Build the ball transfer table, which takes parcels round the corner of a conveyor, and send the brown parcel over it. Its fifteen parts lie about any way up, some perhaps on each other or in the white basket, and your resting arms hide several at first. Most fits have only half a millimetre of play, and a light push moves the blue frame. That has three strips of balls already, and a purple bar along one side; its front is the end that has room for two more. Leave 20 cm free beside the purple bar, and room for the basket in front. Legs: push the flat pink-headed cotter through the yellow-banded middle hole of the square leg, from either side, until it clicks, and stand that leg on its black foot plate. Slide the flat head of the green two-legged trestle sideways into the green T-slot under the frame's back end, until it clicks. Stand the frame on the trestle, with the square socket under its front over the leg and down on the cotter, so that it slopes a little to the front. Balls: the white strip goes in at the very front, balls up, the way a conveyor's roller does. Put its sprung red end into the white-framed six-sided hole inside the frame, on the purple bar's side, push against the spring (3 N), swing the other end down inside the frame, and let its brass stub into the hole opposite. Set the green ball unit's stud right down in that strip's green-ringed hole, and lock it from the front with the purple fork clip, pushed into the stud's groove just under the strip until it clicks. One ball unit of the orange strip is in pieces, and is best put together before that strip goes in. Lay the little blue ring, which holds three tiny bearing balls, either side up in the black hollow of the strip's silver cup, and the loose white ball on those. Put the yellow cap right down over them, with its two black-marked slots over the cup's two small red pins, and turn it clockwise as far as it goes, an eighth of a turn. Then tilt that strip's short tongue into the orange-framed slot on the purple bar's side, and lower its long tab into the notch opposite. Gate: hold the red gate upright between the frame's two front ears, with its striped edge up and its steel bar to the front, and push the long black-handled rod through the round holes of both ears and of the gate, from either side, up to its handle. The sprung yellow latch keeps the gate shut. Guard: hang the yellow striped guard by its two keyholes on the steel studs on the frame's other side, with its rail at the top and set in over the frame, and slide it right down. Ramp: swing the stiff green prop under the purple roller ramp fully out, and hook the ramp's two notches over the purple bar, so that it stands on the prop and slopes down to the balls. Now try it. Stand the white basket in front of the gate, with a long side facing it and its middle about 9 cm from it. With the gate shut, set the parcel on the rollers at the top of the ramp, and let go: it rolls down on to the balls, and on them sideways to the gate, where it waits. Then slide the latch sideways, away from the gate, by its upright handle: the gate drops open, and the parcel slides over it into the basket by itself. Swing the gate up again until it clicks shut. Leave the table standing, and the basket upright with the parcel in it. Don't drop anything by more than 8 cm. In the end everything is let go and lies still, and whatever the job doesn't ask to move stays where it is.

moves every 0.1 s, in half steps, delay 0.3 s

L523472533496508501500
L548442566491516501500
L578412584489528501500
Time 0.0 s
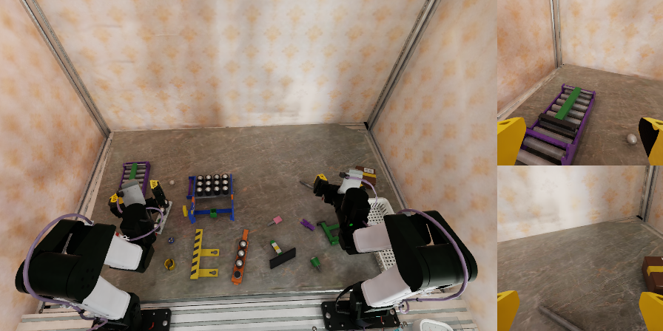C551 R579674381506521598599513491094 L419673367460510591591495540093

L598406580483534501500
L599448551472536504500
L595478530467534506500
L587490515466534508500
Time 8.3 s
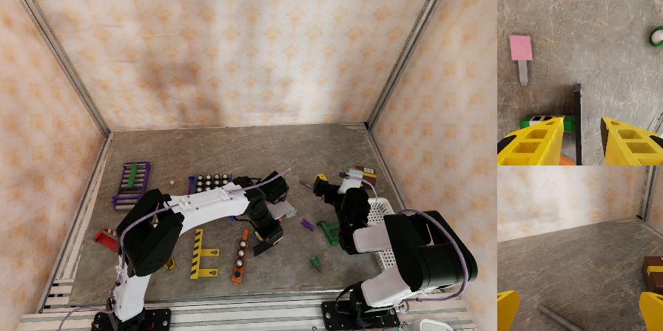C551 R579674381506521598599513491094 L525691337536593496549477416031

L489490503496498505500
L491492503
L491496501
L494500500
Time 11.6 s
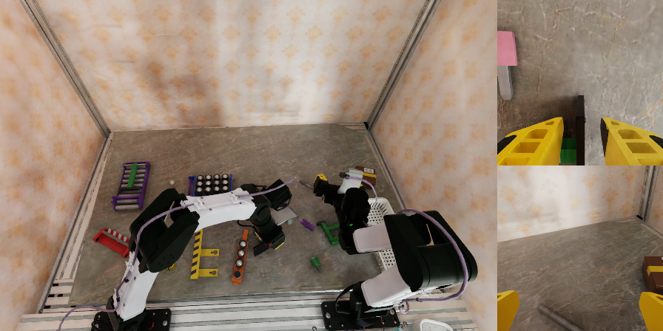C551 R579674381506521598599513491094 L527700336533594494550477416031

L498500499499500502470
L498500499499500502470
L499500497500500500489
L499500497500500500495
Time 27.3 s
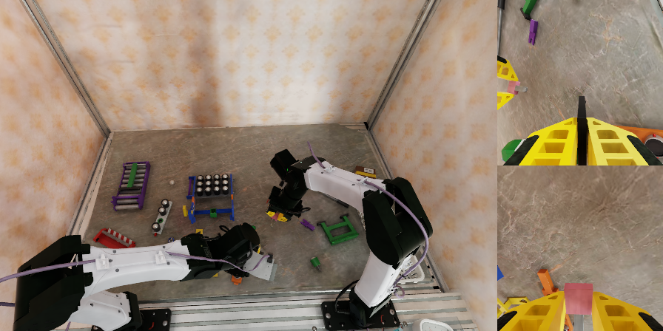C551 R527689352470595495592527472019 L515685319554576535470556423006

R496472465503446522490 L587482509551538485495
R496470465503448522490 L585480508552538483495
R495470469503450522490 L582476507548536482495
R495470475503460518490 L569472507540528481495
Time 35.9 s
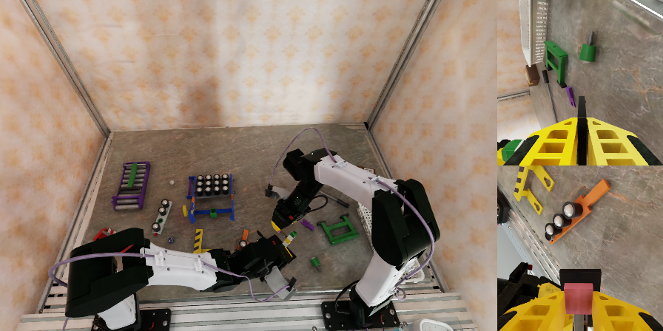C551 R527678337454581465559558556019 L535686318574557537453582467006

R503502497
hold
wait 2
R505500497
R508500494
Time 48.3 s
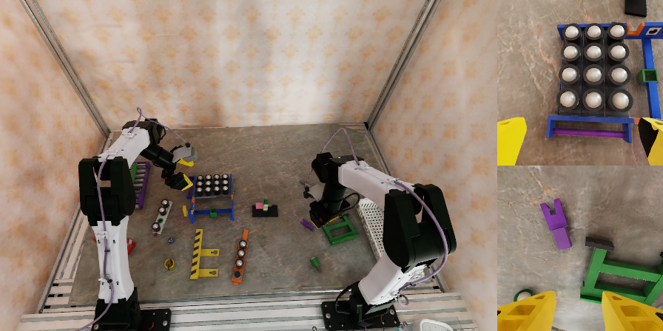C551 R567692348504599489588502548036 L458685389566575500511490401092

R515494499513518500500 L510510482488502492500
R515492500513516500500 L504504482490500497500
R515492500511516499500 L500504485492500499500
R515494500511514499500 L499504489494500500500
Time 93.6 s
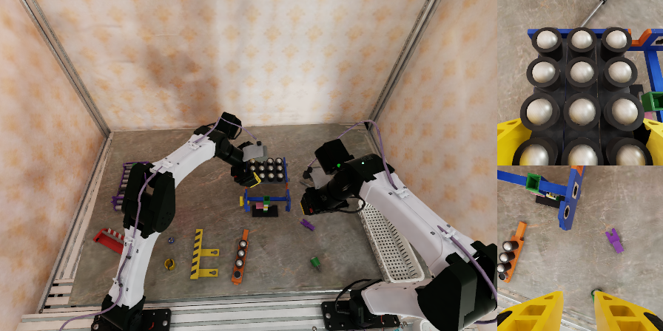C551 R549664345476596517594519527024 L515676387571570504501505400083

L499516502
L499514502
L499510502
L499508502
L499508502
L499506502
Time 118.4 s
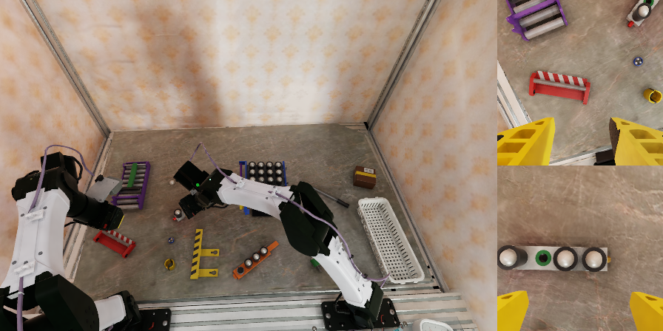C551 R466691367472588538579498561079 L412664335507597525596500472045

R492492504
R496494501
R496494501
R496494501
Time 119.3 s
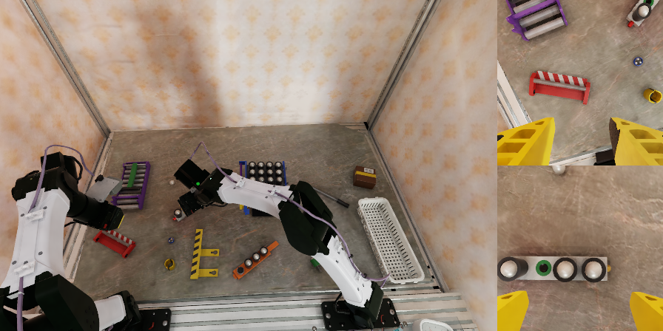C551 R464690368470587540579500561079 L412664335507597525596500472045

R491518510
R489528513
R492532512
R494526511
R494518511
R494512511
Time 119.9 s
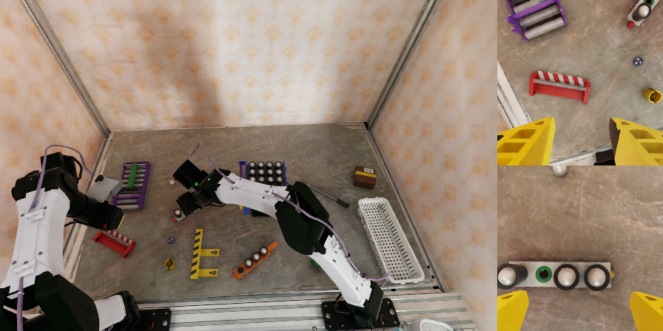C551 R463693369470587540579500561079 L412664335507597525596500472045

R494512513
R494516513
R494516511
R498512508
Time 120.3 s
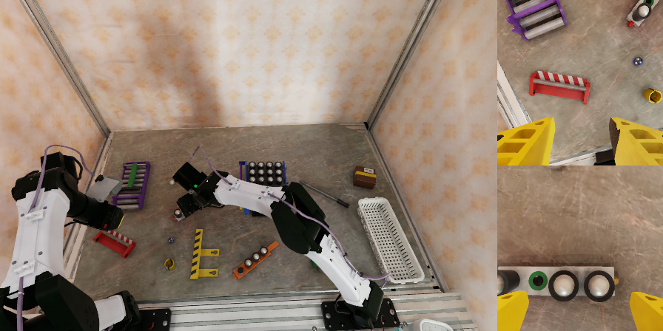C551 R462697371470587540580500560079 L412664335507597525596500472045

R501506504
hold
R501500504
hold
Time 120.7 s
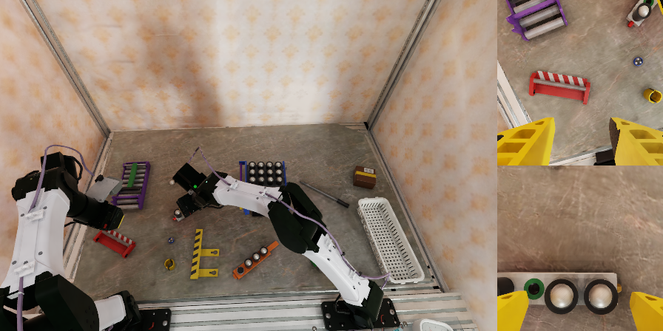C551 R461699371470587540580500560079 L412664335507597525596500472045

hold
hold
R499506504
R496512505
R496514505
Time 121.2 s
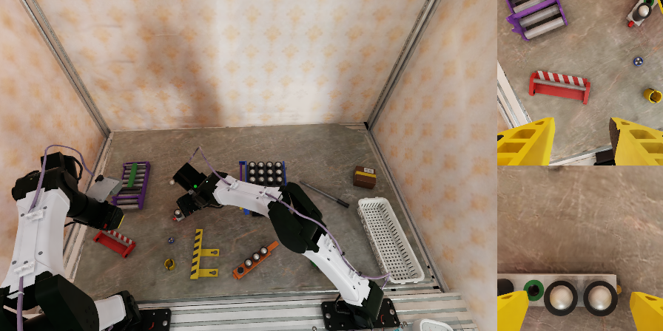C551 R461698372470587540580500560079 L412664335507597525596500472045

R497512503
R499504502
hold
hold
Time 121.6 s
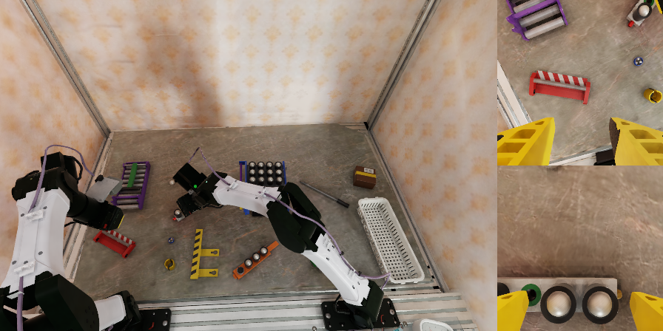C551 R461700373470587540580500560079 L412664335507597525596500472045

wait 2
R500500500500500500460
R500500500500500500460
R500500500500500500460
R500500500500500500460
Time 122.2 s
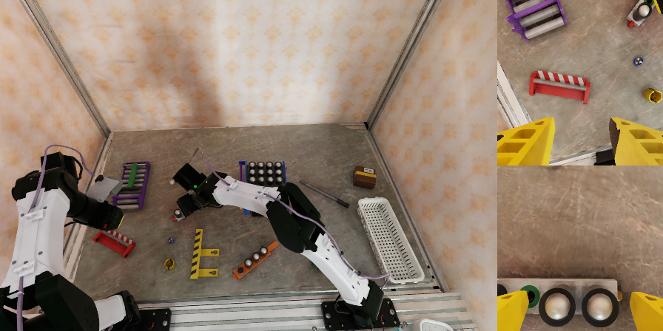C551 R461700373470587540580500561061 L412664335507597525596500472045

R500502500500500500460
R500500500500500500460
R500486500
R500468500
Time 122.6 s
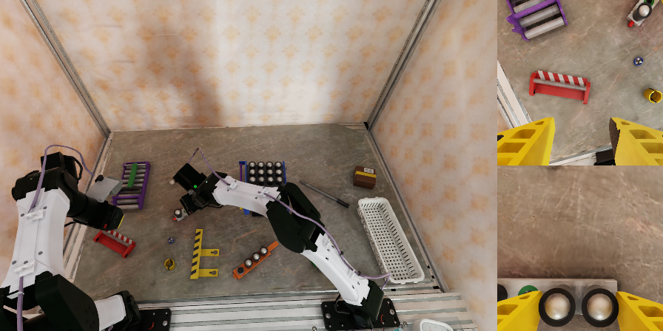C551 R461700373470587540579499561056 L412664335507597525596500472045

R501440498
R505416497
R508432494
R513456492
R516478488
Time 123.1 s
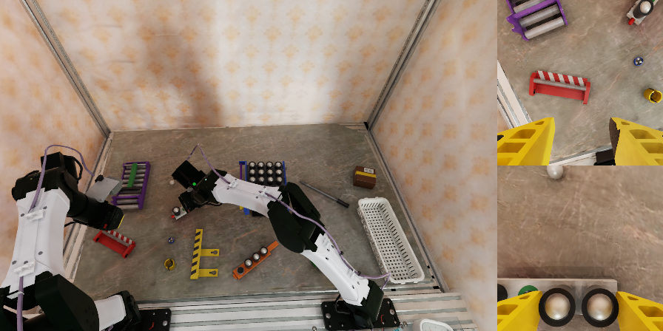C551 R459695374469586541579500561056 L412664335507597525596500472045

R516480490
R511478493
R508476494
R506474495
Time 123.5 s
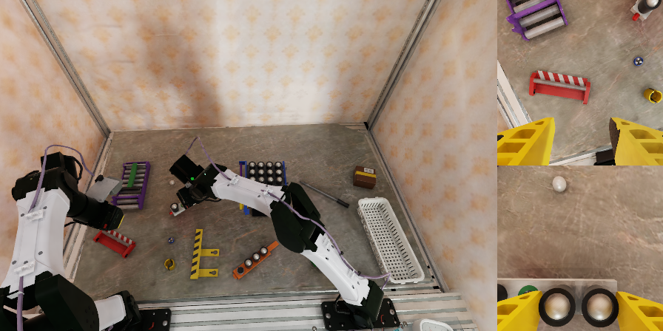C551 R460692373470587540579500561056 L412664335507597525596500472045

R503474497
R500472500
R497472501
R497472501503500505490
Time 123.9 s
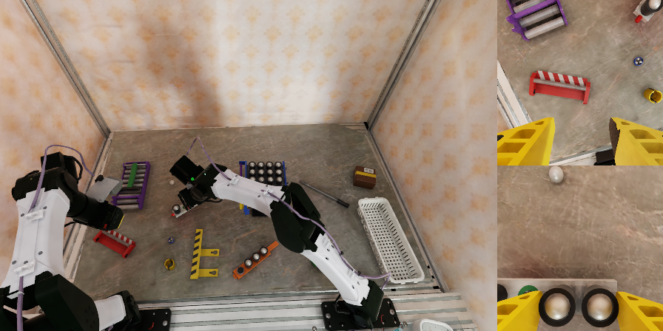C551 R461693373472588539579499561056 L412664335507597525596500472045

R497476501
R497484501
R497496501
R500506500
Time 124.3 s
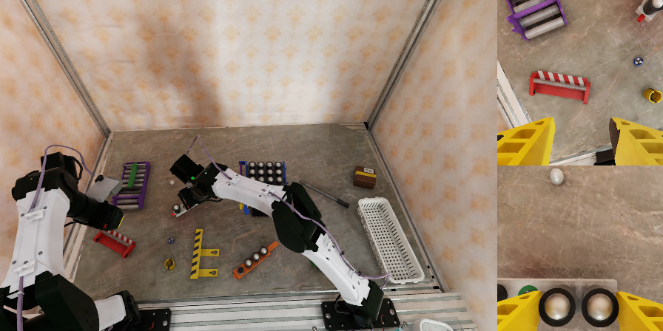C551 R461690373471587539579499561056 L412664335507597525596500472045

R500510500
R500510500
R500508500
R500508500
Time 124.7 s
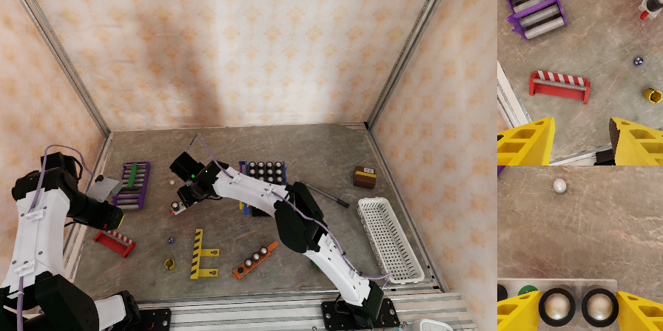C551 R461688373470587540579500561056 L412664335507597525596500472045

R500508500
R500508500
R500508500
R500508500
R515482505501506498490 L517504507504508495500
R531458508501512496490 L533508515505516491500
R547434511501516496490 L548512520509524486500
R545426510503516497490 L546514519507522485500
R553408513507518498490 L548518520509524484500
R559400513509522499490 L555524520508526482500
R572402510508524496490 L562526522511530478500
R565424508506522494490 L553522519508524482500
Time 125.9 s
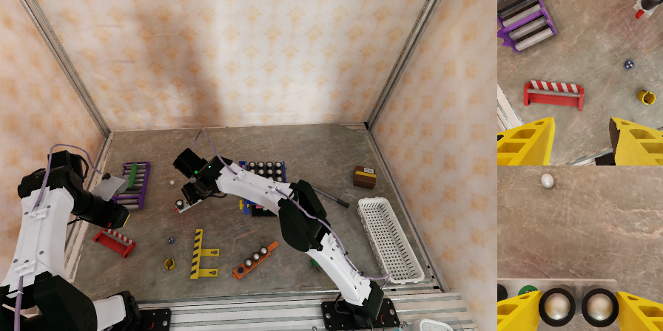C551 R466685373473588539582499558056 L416664337512596526594498465045

R572434506505524491490 L552518521510524480500
R580444500504524489490 L556518522510526480500
R591440498504526489490 L562522522511530478500
R580448498505524491490 L553520517509524480500
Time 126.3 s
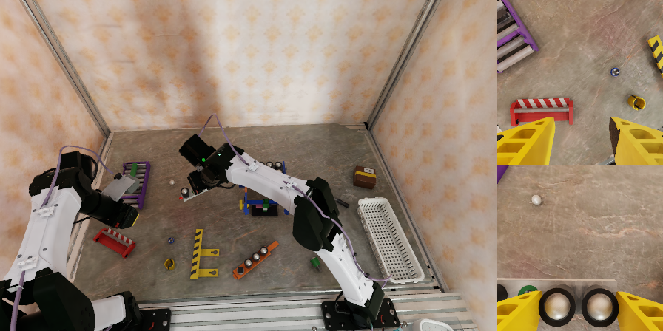C551 R474671375476587544586498550056 L423666340521594527589493454045

R589456497506526489490 L553520517510524480500
R594468494504528487490 L557518518510526480500
R606476490503530484490 L565520519511530478500
R588480493504526487490 L554518515509524480500
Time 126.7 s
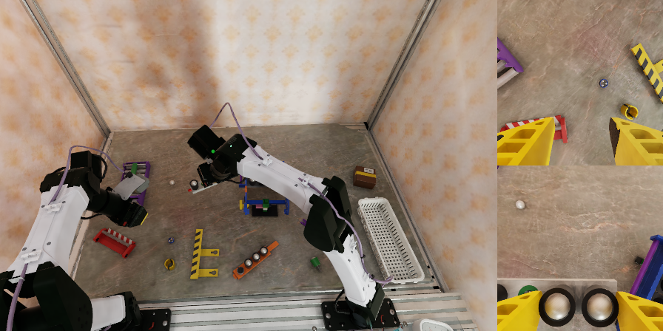C551 R482663376481586547590497543056 L429668342529592527583490445045

R593482492506526487490 L554518515510524480500
R596486489506528487490 L558516516511526478500
R607492486506530487490 L565518519512530476500
R586488494507526490490 L555516513509526480500
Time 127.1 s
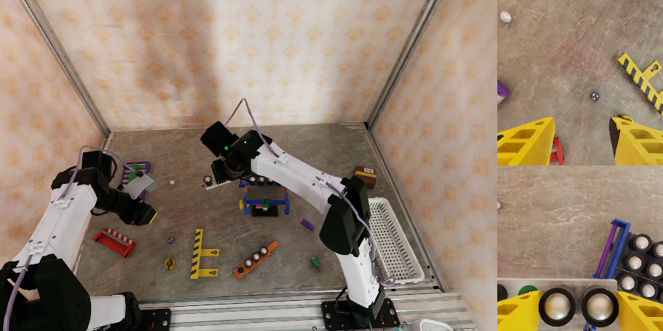C551 R495659375489586549594493533056 L436670345538588527575487436045

R585498491509526490490 L553516513509526480500
R585510489512526489490 L557514512511526478500
R598522483510528488490 L565518514512530476500
R577510495511524491490 L556514509509526478500
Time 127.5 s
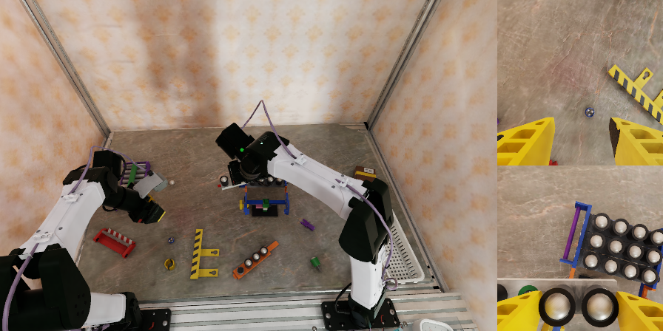C551 R507658372497586551597490523056 L442672348547585525567485427045

R570514499514524494490 L555514511509526478460
R567524494516524495490 L557512512509526478460
R578540485513524492490 L565512512512530476477
R563528493513520494490 L554508509511524478500
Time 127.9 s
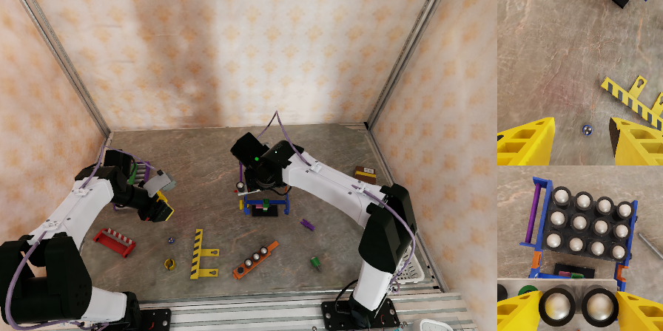C551 R519662369505586551598485515056 L448674350554581522558484420034

R538508506514516496490 L562508516512530475500
R517494512513512498490 L576510520515536471500
R511492512511510497490 L591516525517544468500
R515494507510508495490 L595506530522546465500
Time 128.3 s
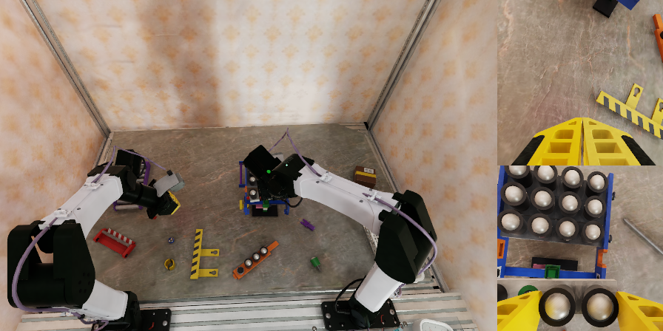C551 R529668365511585552598483507056 L455676353562576518547483413000

R515496505508508494490 L595496539525546462500
R515496505506506494490 L595494537525546462500
R514496502506506494490 L595496532523546461500
R510498501504504495490 L593498525521546461500
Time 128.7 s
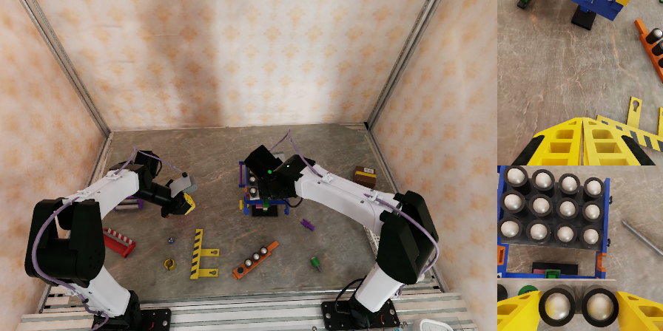C551 R528667366511584554599484505056 L467682356572569506526482405000

R506500500 L587498524518544462500
L576496518515538465500
L566494511514534469500
L545488498508524475500
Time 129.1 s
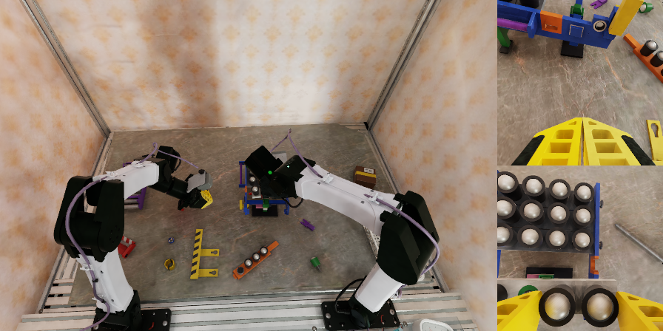C551 R530667367514582555598482502056 L479685362580560496505487401000

L538490493503520478500
L533492489498518479500
L533496489496518480500
L532498485493516481500
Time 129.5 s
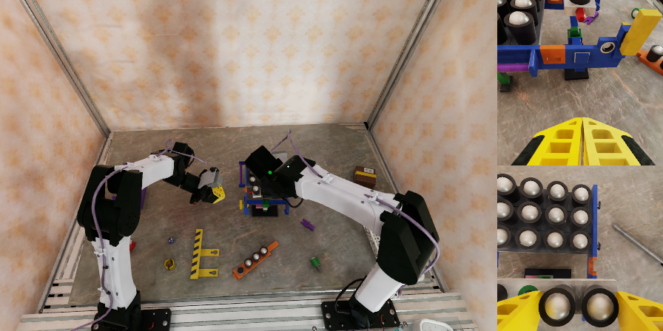C551 R530667367515582556598482501056 L487686367584553489489497401000

L528496484493514483500
L528496484493514483500
L528494486492512485500
L524496485492512485500
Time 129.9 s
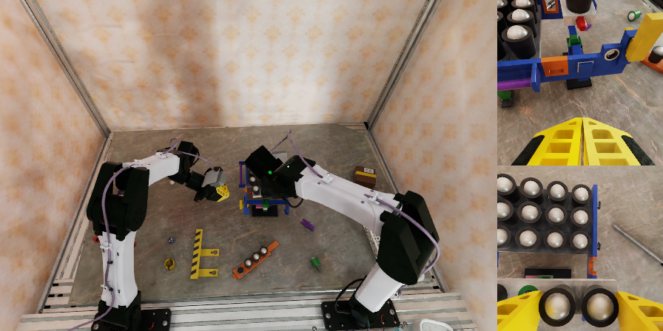C551 R530667367515582556598482501056 L491687368586549485482501402000

L518494483490510486500
L512494481489506488500
L510494480488504490500
L511494478488504490500
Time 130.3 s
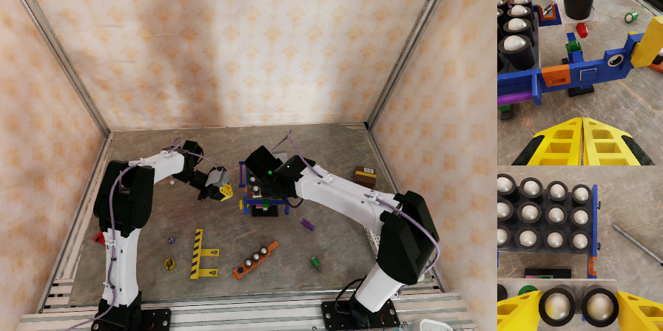C551 R530667367515582556598482501056 L493687369586548482477504403000

L509494480487504489500
L508496482488502490500
L504498487492502493500
L502498492
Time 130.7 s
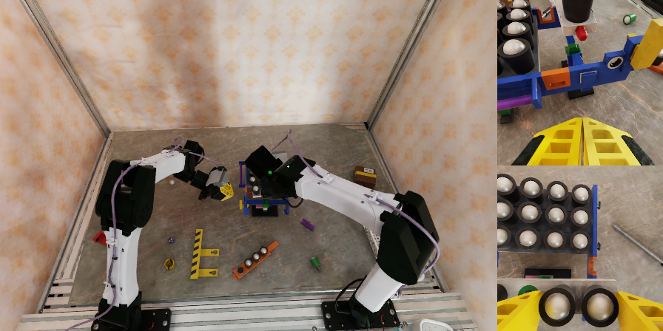C551 R530667367515582556598482501056 L494686369586546480476504403000

L502502494
L501504496
L499506497
L498504499
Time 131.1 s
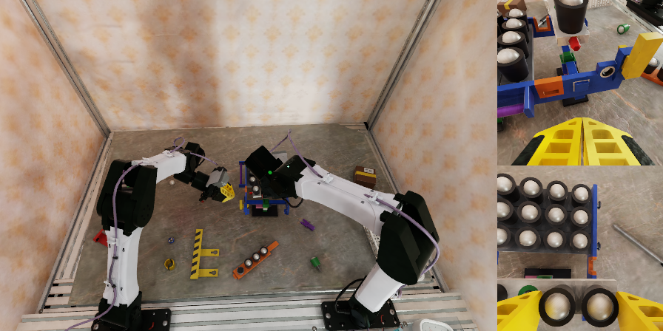C551 R530667367515582556598481501056 L495685367588542478475501403000

L498504499
L498504499
L498504499
L498504499
L498504499
L498504499
hold
R500518500 L510504501
R500530500 L518504502
R497532501 L520502502
R491528508 L523502507
R488522513505500506490 L520502510
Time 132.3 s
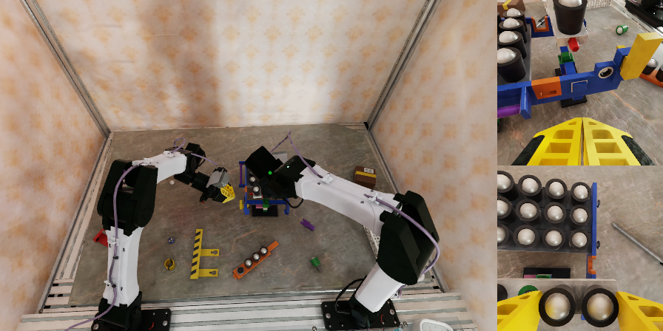C551 R531668366515582555598480502056 L495686366588542477475500403000

R488524513505500506490 L519502512
R488526513 L519502512
R488520513 L513502511
R482516511 L512502510
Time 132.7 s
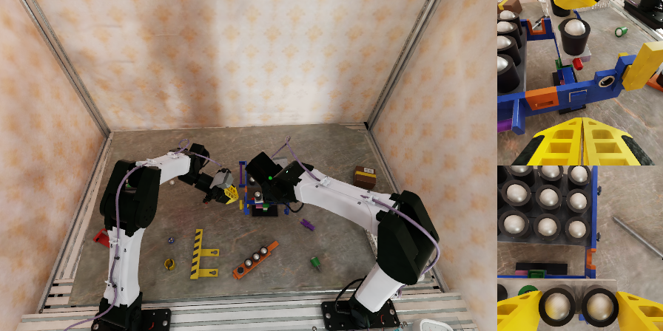C551 R532672365516583554598479502056 L498686366588542476474499403000

R476512509 L512500510
R478512510 L511500512
R482512511 L512500510
R482510511 L513500511
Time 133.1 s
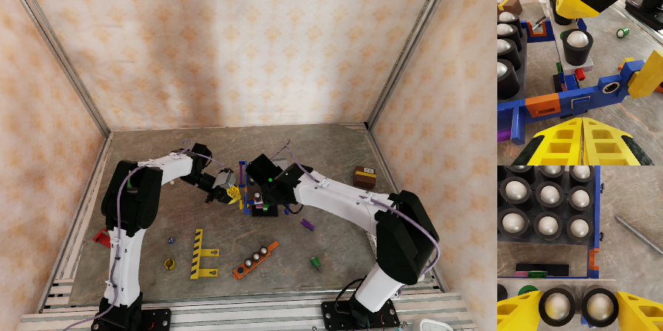C551 R532673366516582554598480502056 L500686366588542476474499403000

R482508511 L511500512
R482508511 L507500511
R482508511 L505500510
R482508511 L505500510
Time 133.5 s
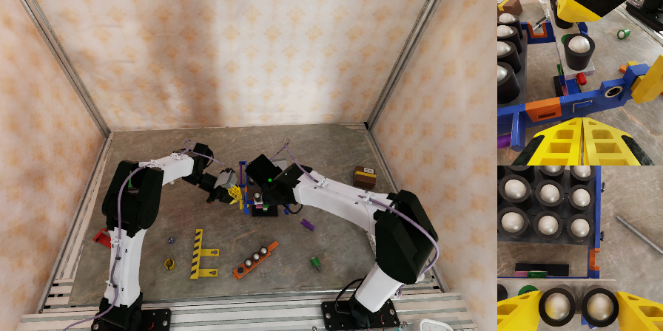C551 R532674366516583554598480502056 L501686366588542476474499403000

R485506508 L505500510
R491504503 L504500508
R495492503 L503500505
R497488501 L501500504
